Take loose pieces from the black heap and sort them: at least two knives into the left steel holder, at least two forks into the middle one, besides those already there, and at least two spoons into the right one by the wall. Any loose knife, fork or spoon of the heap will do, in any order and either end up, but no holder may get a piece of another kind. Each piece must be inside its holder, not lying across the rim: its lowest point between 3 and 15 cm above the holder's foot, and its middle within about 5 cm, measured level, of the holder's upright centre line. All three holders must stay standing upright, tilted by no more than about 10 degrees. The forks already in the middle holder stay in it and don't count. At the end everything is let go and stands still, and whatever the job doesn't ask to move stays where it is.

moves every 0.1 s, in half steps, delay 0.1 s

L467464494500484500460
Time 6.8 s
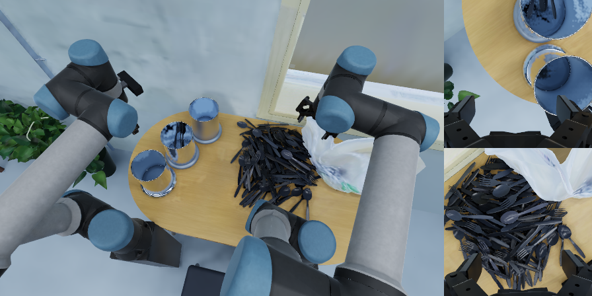C561 R572667359500600503571502430085 L418672365500600498570499429085

L435430488500468500460
L410402483500456500460
L410404483500456502460
L408404483500456502467
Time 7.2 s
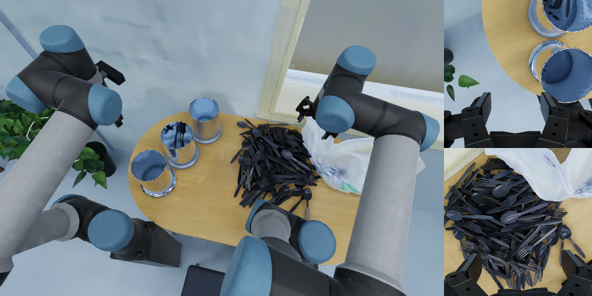C561 R572667359500600503571502430085 L407660363500600498582499443049

L408406483500454502475
L408406483500454500486
L410406483500456500500
L443442489500472500500
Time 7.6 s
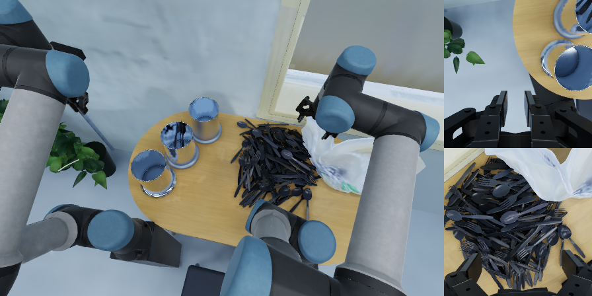C561 R572667359500600503571502430085 L391642361500600499595500468020

L474478495498488500500
L500504498
hold
hold
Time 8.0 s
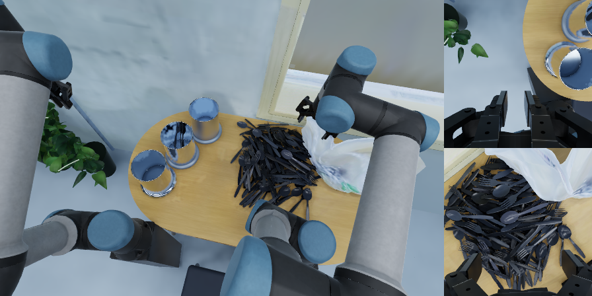C561 R572667359500600503571502430085 L385637360500600498597500477020

R500500500500456498460
R500500500500412498460
R500500500501378496460
R500500500501378496460
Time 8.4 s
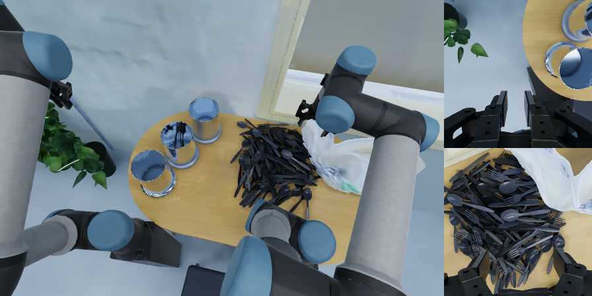C561 R572667359500600503586502449068 L386637360500600498597499477020

R500500500501378496466
R498502498501378496476
R498502498501378496490
R500502500501380496500
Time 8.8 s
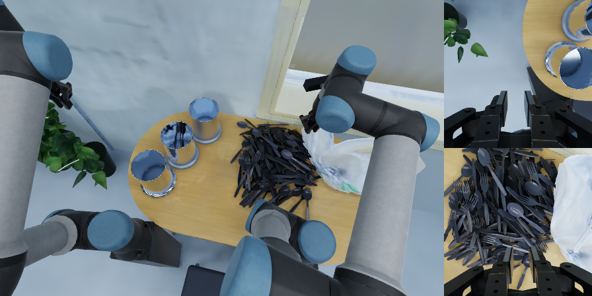C561 R572667358500600504594499533018 L386637359500600498597499477020

R500500500499380496500
R500500500499380496500
R500500500500422498500
R500502500500466500500
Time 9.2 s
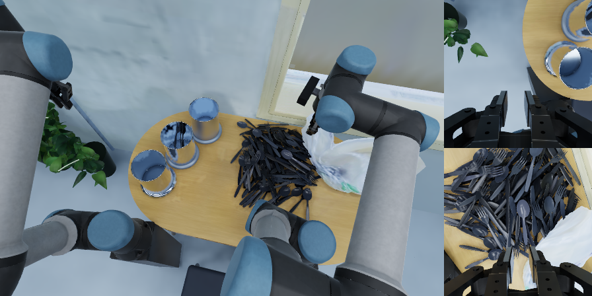C561 R572667358500600503547497588018 L386637359500600498597499477020

hold
hold
hold
R503510507
R515530527497500495500
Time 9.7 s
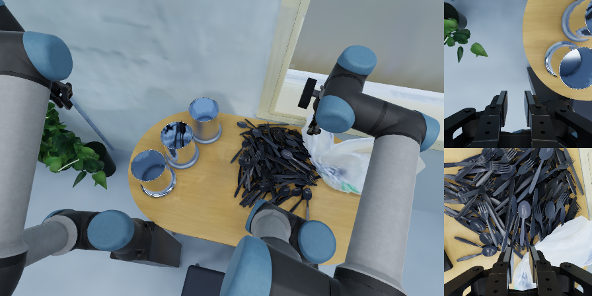C561 R573667359500600503540497592018 L386637359500600498597499477020

R532562557494500491500
R546598582490500486500
R549630597491500484500
R545652600489500482500
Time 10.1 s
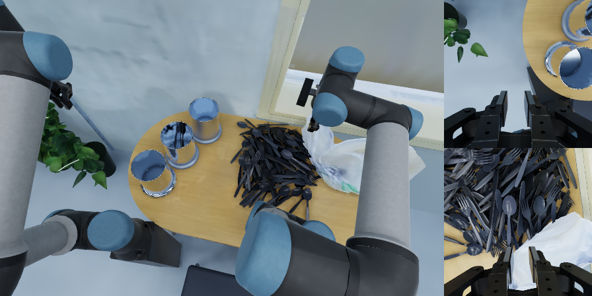C561 R579679369506600500540498592018 L386637359500600498597499477020

R536668592489500482500
R526672578490500480500
R517668560493498480500
R508648544495498483500
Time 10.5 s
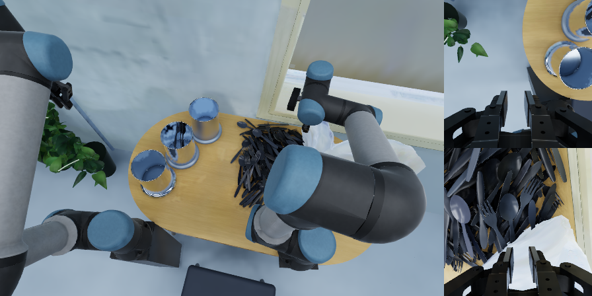C561 R585708386518598494540498592018 L386637359500600498597499477020

R503618527496498487500
R500576512495500493500
R498536502
R498510498
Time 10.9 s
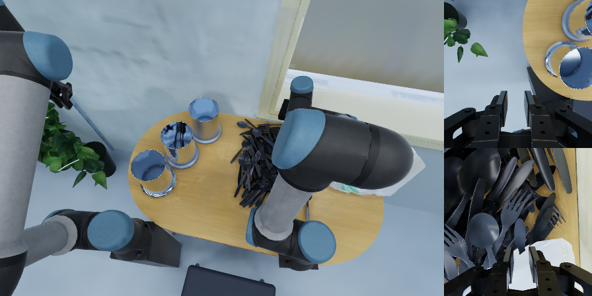C561 R586727391525596492539497592018 L386637359500600498597499477020

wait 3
R500504500
R500506500
R500506498
R500506498
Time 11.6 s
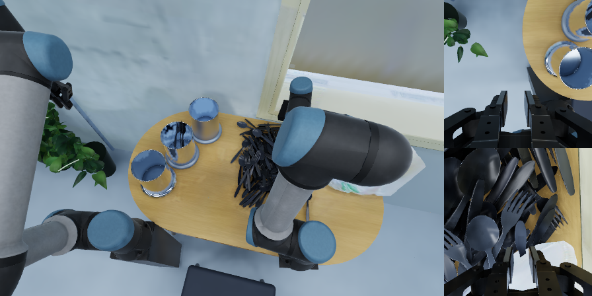C561 R586728391525596492539498592018 L386637359500600498597499477020

R500506498
R502508498
R502508498
R502508498
